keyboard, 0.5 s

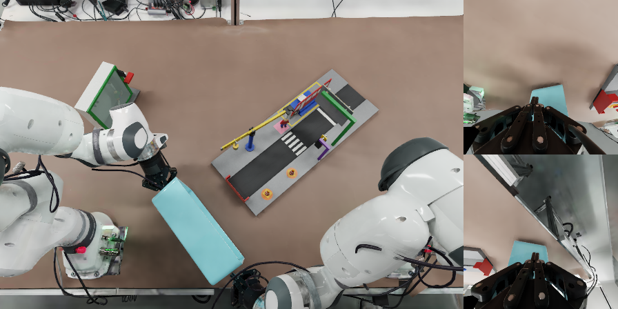R 0 976 -71, -47 80 37, -60 2 -80, 0. L -238 974 209, 23 81 -54, 92 1 40, 0. Camera 1045, -1 94 34, 100 1 0

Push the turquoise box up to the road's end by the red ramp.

R> a5 w5 x1 L> d4 f1 s5
